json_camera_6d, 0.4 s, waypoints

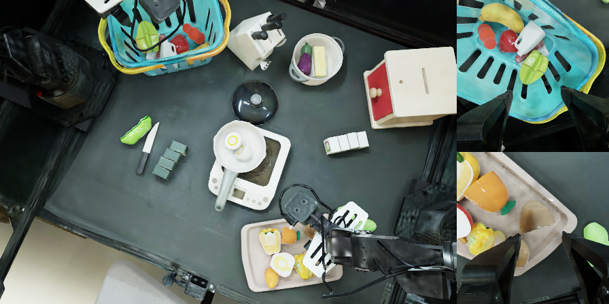R 206 180 644, 2 15 99, 66 -74 10, 46. L -171 -275 569, 0 15 99, -67 73 -11, 55. Camera 706, 1 -15 -99
{"right": {"position": [0.206, 0.180, 0.644], "rotation": [-0.749, -0.653, 0.110, 0.662, -0.742, 0.100], "gripper": 0.046}, "left": {"position": [-0.171, -0.275, 0.569], "rotation": [0.741, 0.665, -0.098, -0.672, 0.732, -0.111], "gripper": 0.055}}

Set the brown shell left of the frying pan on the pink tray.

{"right": {"position": [0.200, 0.171, 0.579], "rotation": [-0.750, -0.655, 0.092, 0.662, -0.741, 0.115], "gripper": 0.046}, "left": {"position": [-0.171, -0.275, 0.569], "rotation": [0.740, 0.665, -0.098, -0.673, 0.732, -0.111], "gripper": 0.054}}
